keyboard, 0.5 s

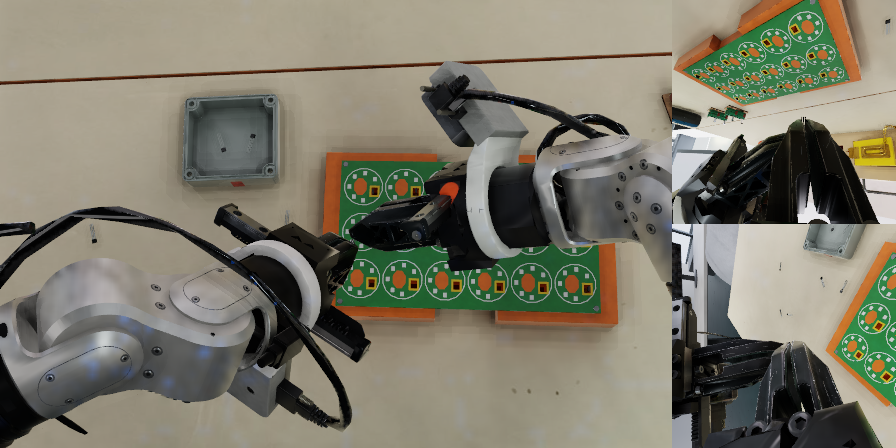R -27 565 149, -86 51 3, 44 70 56, 1. L -43 570 136, 38 81 45, -82 8 56, 2. Camera 690, -8 96 26, 100 8 0

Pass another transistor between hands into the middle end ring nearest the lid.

R> x1 L> z12
